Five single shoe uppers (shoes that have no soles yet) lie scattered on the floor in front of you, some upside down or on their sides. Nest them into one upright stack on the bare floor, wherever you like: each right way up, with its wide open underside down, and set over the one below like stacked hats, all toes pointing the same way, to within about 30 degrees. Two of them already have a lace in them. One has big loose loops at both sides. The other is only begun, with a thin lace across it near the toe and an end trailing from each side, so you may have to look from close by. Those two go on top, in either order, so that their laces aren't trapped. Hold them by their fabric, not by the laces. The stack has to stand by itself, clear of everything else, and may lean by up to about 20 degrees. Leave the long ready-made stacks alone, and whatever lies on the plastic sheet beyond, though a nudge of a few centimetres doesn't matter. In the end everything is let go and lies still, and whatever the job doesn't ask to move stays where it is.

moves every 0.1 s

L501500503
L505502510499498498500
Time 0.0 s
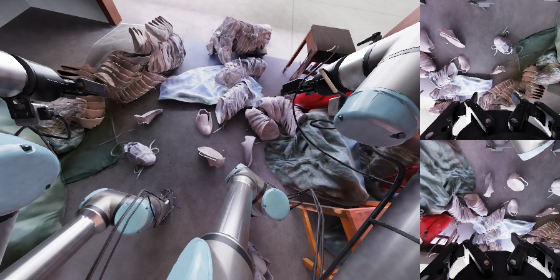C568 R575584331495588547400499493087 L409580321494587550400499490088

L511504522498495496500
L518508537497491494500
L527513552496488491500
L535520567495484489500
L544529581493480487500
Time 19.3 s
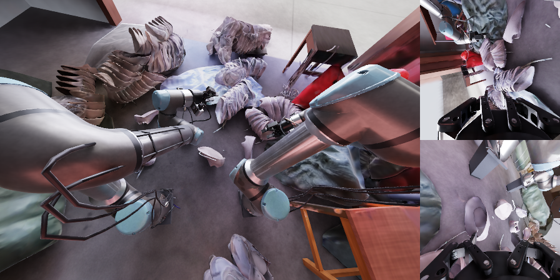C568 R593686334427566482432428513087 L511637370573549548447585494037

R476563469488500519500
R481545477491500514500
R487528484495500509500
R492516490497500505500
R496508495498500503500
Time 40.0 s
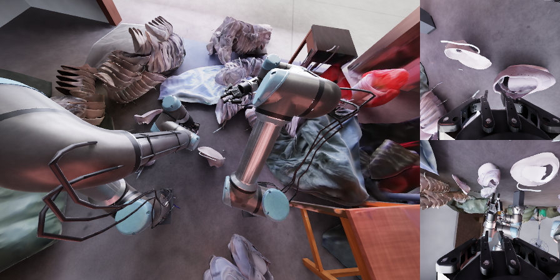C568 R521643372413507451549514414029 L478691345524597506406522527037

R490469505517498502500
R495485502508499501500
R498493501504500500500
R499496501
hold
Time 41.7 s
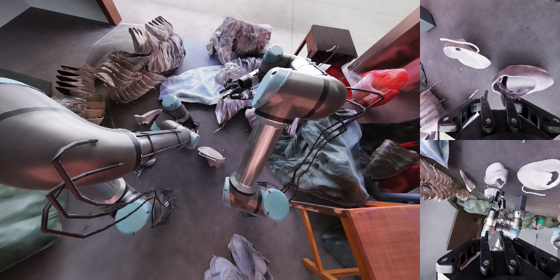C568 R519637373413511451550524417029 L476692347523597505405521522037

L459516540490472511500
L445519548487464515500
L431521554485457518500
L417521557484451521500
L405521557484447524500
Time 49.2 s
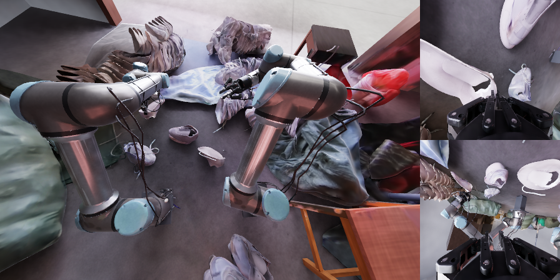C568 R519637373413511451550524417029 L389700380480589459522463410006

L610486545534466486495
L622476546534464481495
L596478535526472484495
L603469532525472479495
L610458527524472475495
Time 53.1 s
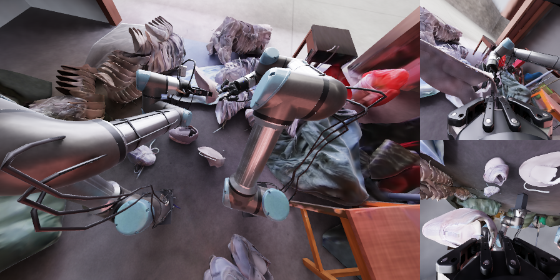C568 R514638370413510451550523416029 L505627365587545520546441433006

R488501493
R489501494
R489501494
R489501494
R491501495
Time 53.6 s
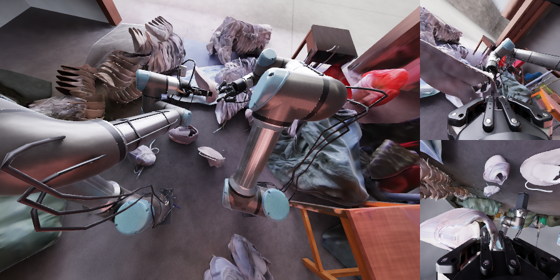C568 R511638368413510451550523416029 L505627365587545520546441433006

R493500496
R496500498500494498470
R498500499500488497470
R500500500500483495470
R501501500500479495490
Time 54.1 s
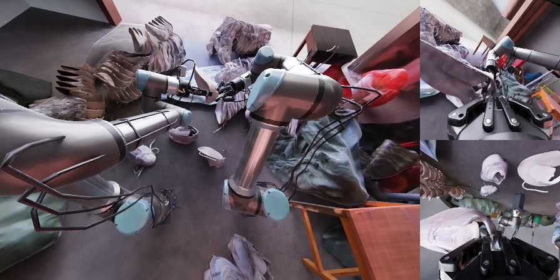C568 R509638367418512444557522421020 L504627366587545520546441433006

R501501501500478494478
R501501501501477494481
R501501501500482496483 L500500499500501499531
R500501501500487497484 L500500499500501499531
R500501500500493498485 L500500499500501499531
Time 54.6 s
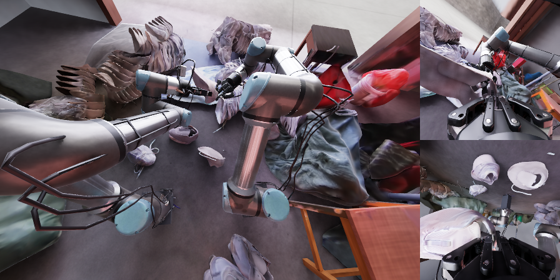C568 R510638368431516429572519434014 L504627365587545520545441433008

R499501500500496499486 L500500499500500500531
R502502501500498499486 L498499499500500500526
R504503501 L495498499500500500511
R506504502 L493497498
R507504502 L493496498
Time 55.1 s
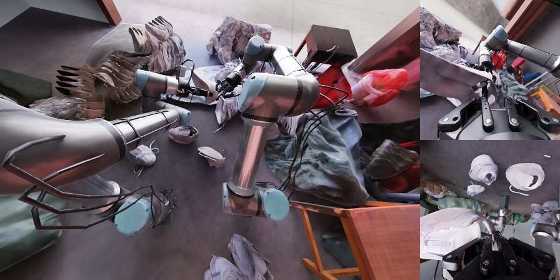C568 R510638368433516427574518436013 L504627365587545519545441433037

R507505502 L493496498
R507504502 L493496498
R507504502 L493496498
R506504502 L494496498
R506504502 L494497498
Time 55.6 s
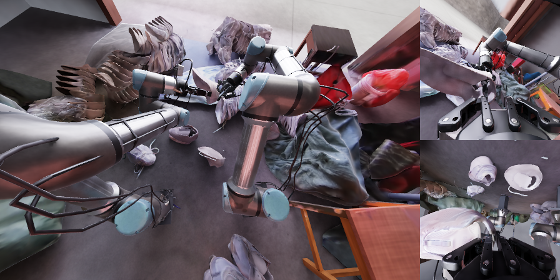C568 R512639368433516427575518436013 L502626365587544519545441433037

R505504501 L495497498
R505503501 L496498498
R504503501 L496498498500500500490
R504503501 L496498499500500500490
R504503501 L496497499500500500490
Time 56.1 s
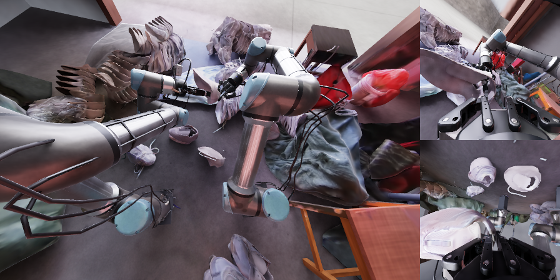C568 R513640368433517427575518436013 L501625365588544519545441433037

R504503501 L496497499
R504503501 L496497499500500500495
R504503501 L496497498
R505503502 L496497498
R504503502 L496497498
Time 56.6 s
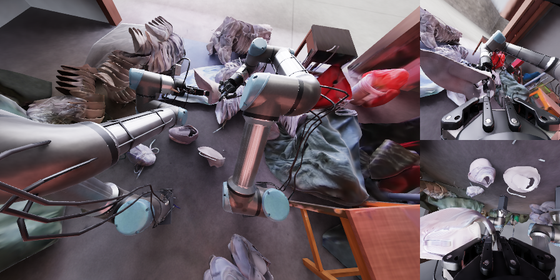C568 R515640369433516427575518436013 L500625364588544519545441433027

R504502501 L496498498
R502501501 L497498499
L498499499
hold
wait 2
L494492500500498501500
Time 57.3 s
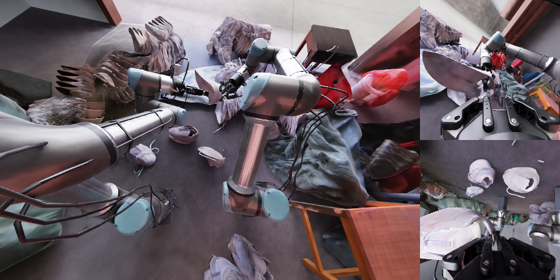C568 R516641369433516427574518436013 L499624364588544519545441433027

L480474500500494501500
L459450499500487502500
L436425494500481502500
L417406485500475502500
L430423485500479502500
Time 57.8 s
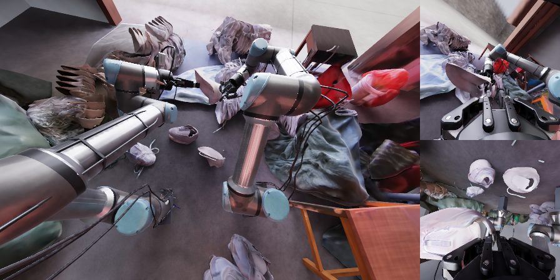C568 R516641369433516427574518435013 L485608363583546531555442440027

L424420476500477502500
L424424468500477502500
L426428464500477501500
L439442466500481501500
L458461475500486500500
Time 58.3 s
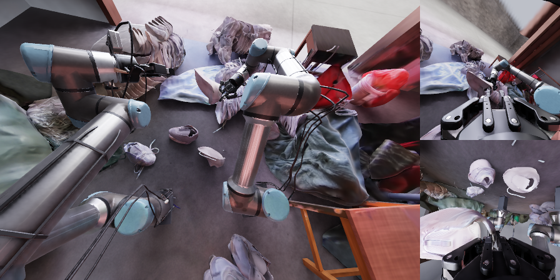C568 R515641369433516427574518436013 L464586355573547549568443454027

L475477484500492500500
L487489491500496500500
L493495496
L497498498
hold
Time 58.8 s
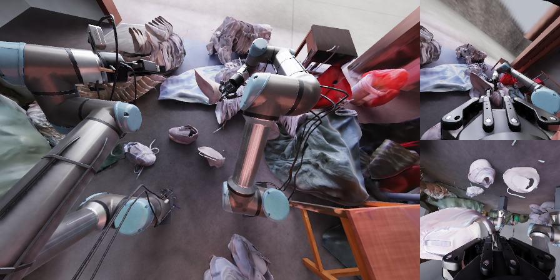C568 R515641369433516427574518436013 L459581352571547553570443457027

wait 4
R500502498
R497506494502497498490
R493512487503493496490
R488520479506488493490
R483528472508483489490
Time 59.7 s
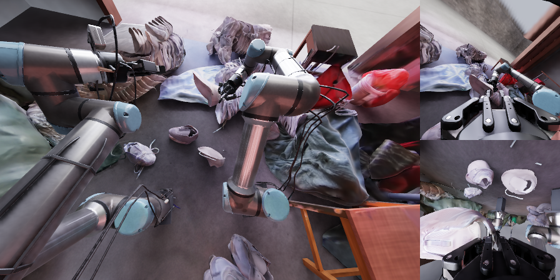C568 R515643367436519426577517438013 L459581351570547553570443457027

R480536466511479486490
R478543462514475482490
R478549460518473479490
R478553461521471476490
R478556464525470474490
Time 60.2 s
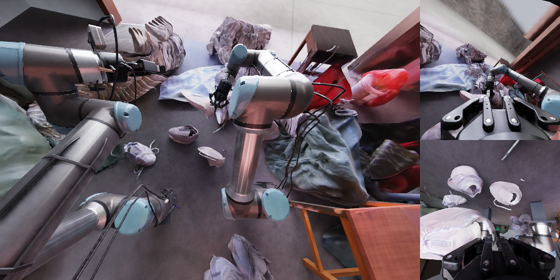C568 R508656355464542417593508464013 L459582352570547553570443457027

R478556469528470472490
R478555475532471472490
R477551482535473472490
R475545489538476473490
R473537494541478475490
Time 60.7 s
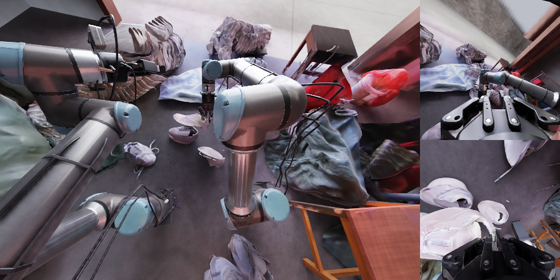C568 R502671348501569428599488491012 L459582352570547553570443457027

R471529499542481477490
R469520502543484480490
R468512503542487484490
R468505503540489487490
R469499503538491490490
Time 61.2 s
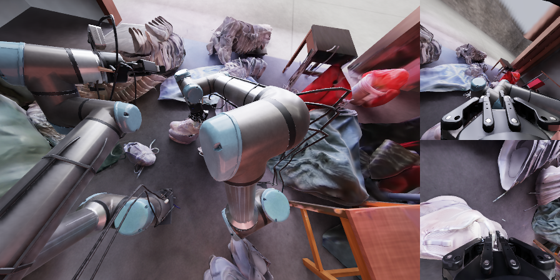C568 R492679348531590470594467499012 L459582352570547553570443457027

R471494502534493493490
R474492501530495495490
R479491500524497497490
R484493499517498498490
R490495499511499499490
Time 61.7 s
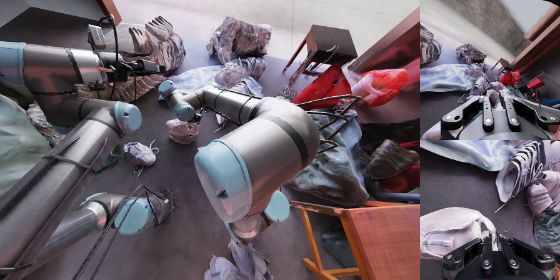C568 R485677349537593498593463494012 L459582352570547553570443457027

R494497499506499500490
R497499499503499500490
hold
hold
hold
